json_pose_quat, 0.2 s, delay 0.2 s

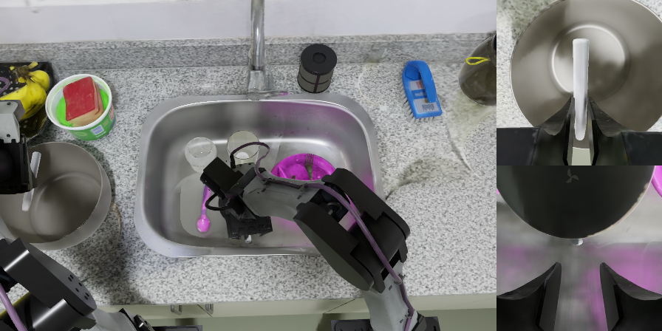R 239 27 108, 14 0 -99, 11 -99 1, 43. L 295 440 315, 46 -1 -89, -2 -100 0, 13. Camera -4 37 1024, 41 -1 -91, -3 -100 0
{"right": {"position": [0.239, 0.027, 0.108], "rotation": [0.003, 0.996, 0.057, 0.072], "gripper": 0.043}, "left": {"position": [0.295, 0.440, 0.315], "rotation": [0.004, 0.971, -0.008, 0.237], "gripper": 0.013}}

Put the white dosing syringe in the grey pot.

{"right": {"position": [0.238, 0.031, 0.080], "rotation": [0.003, 0.995, 0.058, 0.078], "gripper": 0.042}, "left": {"position": [0.291, 0.442, 0.245], "rotation": [0.005, 0.972, -0.008, 0.234], "gripper": 0.000}}
